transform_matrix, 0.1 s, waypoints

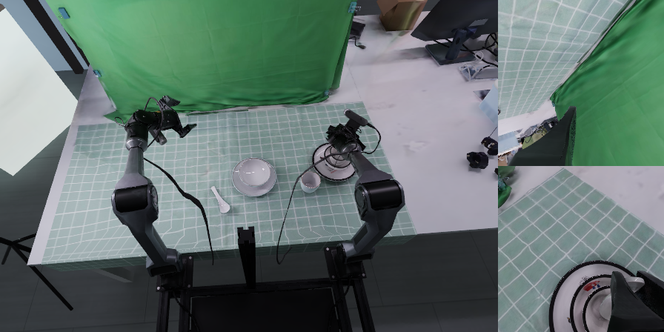R 409 -369 154, 47 -48 -74, -71 -70 0, 17. L 494 240 239, 65 -46 -61, 75 53 40, 98. Camera -194 25 1022, 51 -1 -86, -6 -100 -2
right matrix: 0.522 -0.711 0.472 0.409 -0.528 -0.703 -0.476 -0.369 0.670 -0.001 -0.742 0.154; gripper: 0.017
left matrix: -0.145 0.750 0.646 0.494 0.715 0.530 -0.456 0.240 -0.684 0.395 -0.613 0.239; gripper: 0.098

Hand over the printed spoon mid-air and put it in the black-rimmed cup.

right matrix: 0.534 -0.707 0.465 0.411 -0.531 -0.708 -0.466 -0.366 0.658 0.002 -0.753 0.137; gripper: 0.012
left matrix: -0.147 0.749 0.646 0.494 0.714 0.533 -0.455 0.240 -0.685 0.395 -0.613 0.239; gripper: 0.099
